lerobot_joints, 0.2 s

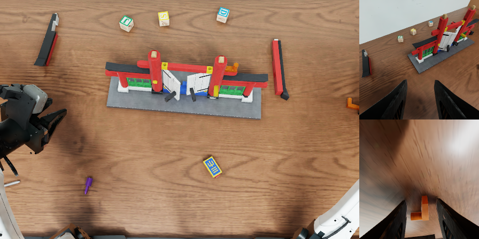R joints -36 142 117 -70 -14 68, 386 -491 14, 6 23 -97, -96 27 1, 42. L joints 36 70 52 -46 56 59, 288 293 220, 70 -51 -50, -59 -81 0, 41. Camera 31 37 885, 33 -1 -94, 1 -100 1
{"right_j1.pos": -36.2, "right_j2.pos": 142.1, "right_j3.pos": 116.6, "right_j4.pos": -70.1, "right_j5.pos": -13.9, "right_j6.pos": 68.4, "right_grip.pos": 45, "left_j1.pos": 35.8, "left_j2.pos": 70.4, "left_j3.pos": 52.3, "left_j4.pos": -45.8, "left_j5.pos": 56.4, "left_j6.pos": 58.6, "left_grip.pos": 44}

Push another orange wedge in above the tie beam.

{"right_j1.pos": -36.1, "right_j2.pos": 142.0, "right_j3.pos": 115.9, "right_j4.pos": -70.2, "right_j5.pos": -14.4, "right_j6.pos": 68.5, "right_grip.pos": 47, "left_j1.pos": 35.8, "left_j2.pos": 70.4, "left_j3.pos": 52.3, "left_j4.pos": -45.8, "left_j5.pos": 56.4, "left_j6.pos": 58.6, "left_grip.pos": 44}
